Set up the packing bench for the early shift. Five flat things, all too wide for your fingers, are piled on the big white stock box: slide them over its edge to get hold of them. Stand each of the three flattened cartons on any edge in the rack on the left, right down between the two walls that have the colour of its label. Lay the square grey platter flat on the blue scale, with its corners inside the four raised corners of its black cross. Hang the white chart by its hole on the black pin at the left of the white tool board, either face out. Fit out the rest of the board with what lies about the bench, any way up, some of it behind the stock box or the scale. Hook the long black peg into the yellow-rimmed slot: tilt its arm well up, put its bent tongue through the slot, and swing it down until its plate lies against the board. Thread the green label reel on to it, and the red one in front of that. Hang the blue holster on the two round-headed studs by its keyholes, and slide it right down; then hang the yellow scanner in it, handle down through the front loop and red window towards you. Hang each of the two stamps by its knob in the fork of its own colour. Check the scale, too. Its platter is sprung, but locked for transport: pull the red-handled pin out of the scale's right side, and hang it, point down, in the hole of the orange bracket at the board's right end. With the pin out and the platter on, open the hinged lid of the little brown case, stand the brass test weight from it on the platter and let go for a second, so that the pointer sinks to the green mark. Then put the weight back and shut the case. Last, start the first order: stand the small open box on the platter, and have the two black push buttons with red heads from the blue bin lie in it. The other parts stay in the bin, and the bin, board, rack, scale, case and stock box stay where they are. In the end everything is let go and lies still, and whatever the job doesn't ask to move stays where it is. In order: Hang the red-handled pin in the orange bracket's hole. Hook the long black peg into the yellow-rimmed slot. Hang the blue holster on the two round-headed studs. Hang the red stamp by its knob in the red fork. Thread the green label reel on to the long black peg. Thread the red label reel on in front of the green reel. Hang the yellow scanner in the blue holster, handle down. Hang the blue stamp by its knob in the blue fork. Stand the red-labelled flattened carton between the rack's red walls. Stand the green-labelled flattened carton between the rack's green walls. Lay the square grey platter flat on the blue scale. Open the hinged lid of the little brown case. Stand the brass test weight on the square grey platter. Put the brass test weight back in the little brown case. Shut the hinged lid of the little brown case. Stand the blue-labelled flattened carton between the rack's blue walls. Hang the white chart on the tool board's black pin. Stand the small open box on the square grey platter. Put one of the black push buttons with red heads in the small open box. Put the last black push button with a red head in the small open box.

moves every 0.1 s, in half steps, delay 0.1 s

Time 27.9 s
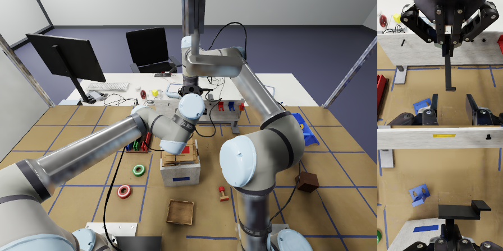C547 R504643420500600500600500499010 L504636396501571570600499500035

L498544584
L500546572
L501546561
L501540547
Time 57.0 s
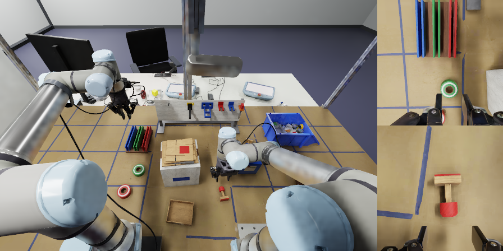C547 R548717343504596474401501489058 L422648398501600500600499500026

R502574465
R503568472
R503556477
R503548481
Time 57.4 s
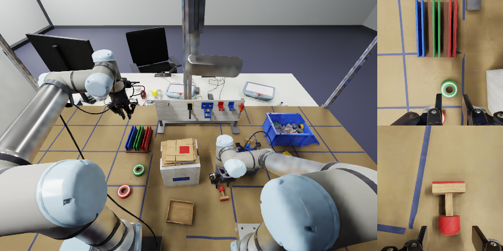C547 R548727339506596473401503487058 L422648398501600500600499500026

R503534486
R503522490
R501512494500500500460
R500506496500500500460
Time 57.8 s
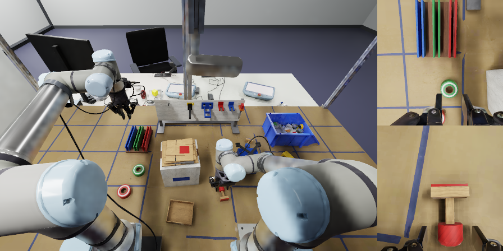C547 R548731337506596472401503487058 L422648398501600500600499500026

R501502498499500502460
hold
R501500498499500502460
R500500500500500500468
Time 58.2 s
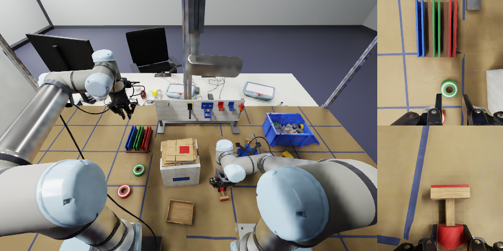C547 R548732337506596472401502487031 L422648398501600500600499500026

R500500500500500500469
R500500500500500500469
R500500500500500500469
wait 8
R500476500
R500454500
R501412507503500499490
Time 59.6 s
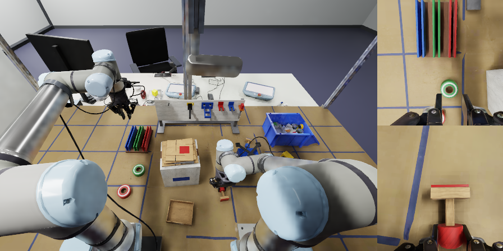C547 R548731337506596472401502487030 L422648398501600500600499500026

R500376518509500500490
R503368560526502502490
R506368599544502502490
R509380646565504504490
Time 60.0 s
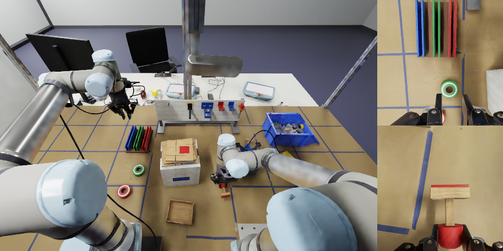C547 R548719339505597476401502487030 L422648398501600500600499500026

R511388678579506504490
R512394701589506507490
R513394713595506508490
R514396716597506507490
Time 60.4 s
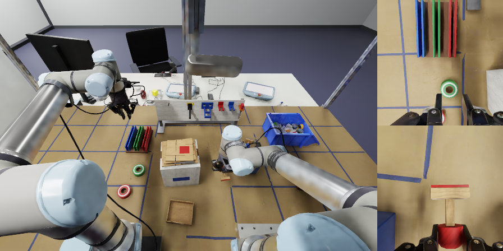C547 R549706359503600505401504490030 L422648398501600500600499500026

R516396717597506507490
R516396717597506507490
R517396715597506507490
R517396715597506507490
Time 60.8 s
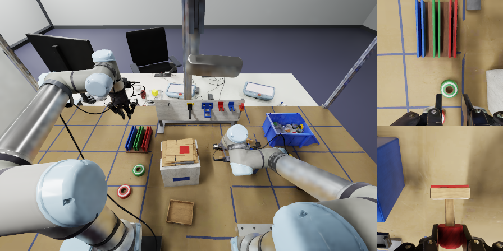C547 R551695386501589545400504494030 L422648398501600500600499500026

R515396714597506507490
R514396711597506507490
R514396711597506507490
R513406691589506507490
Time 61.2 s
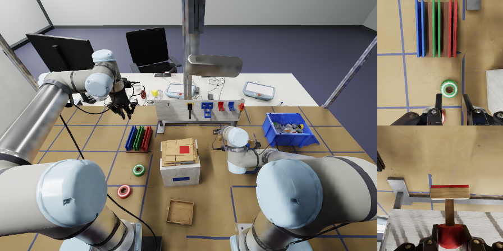C547 R553683412500565576400503498030 L422648398501600500600499500026

R512414672581506508490
R509434632563504505490
R506450599549504505490
R504468563530502502490
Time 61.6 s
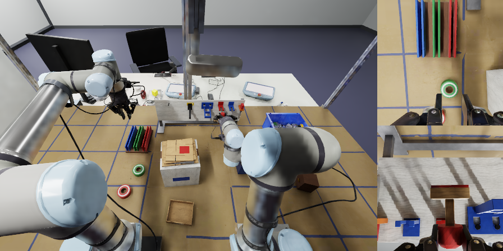C547 R554672434501536593400501500030 L422648398501600500600499500026

R503480538519502503490
R502488519511502501490
R502492510
R502494505
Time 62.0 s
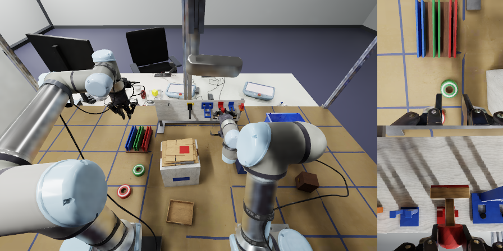C547 R555670439501526597400500501030 L422648398501600500600499500026

R500496504
R499496502
hold
hold
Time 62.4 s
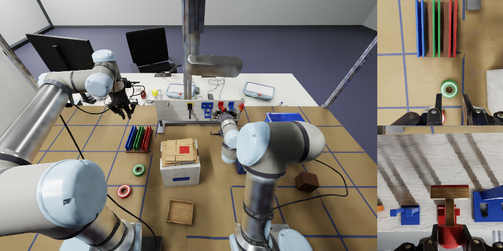C547 R555669440502525597400500502030 L422648398501600500600499500026

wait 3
R500500504497500501490
R501502507496502500490
R501500512
R500498513
R501498516
